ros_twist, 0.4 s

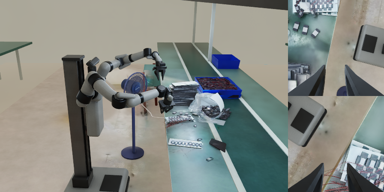R 531 -27 80, -23 36 -91, 85 53 0, 33. L 500 220 246, 12 -49 -86, -97 -26 1, 29. Base. Camera 533 -1776 834, -8 94 -34, 100 8 0

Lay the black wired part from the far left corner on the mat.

right_twist: {linear: {x: 0.000, y: 0.000, z: 0.000}, angular: {x: 0.00, y: 0.00, z: 0.00}}
right_gripper: {position: 0.033}
left_twist: {linear: {x: 0.000, y: 0.000, z: 0.000}, angular: {x: 0.00, y: 0.00, z: 0.00}}
left_gripper: {position: 0.030}
cmd_vel: {linear: {x: 0.051, y: 0.002}, angular: {z: 0.015}}
